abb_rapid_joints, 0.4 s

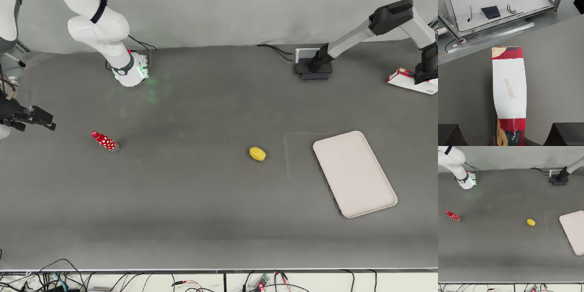R joints 75 121 91 -23 -1 6, 129 491 65, 14 58 -80, 94 -33 -7, 31. Camera 822 -499 1064, -34 -3 -94, 1 100 -4
MoveAbsJ [74.6,120.8,90.5,-22.8,-0.8,5.7], vmax, fine, tool0;
g_MoveTo 31.4;

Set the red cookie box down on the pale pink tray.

MoveAbsJ [74.8,117.9,93.0,-26.3,-0.1,6.0], vmax, fine, tool0;
g_MoveTo 26.3;
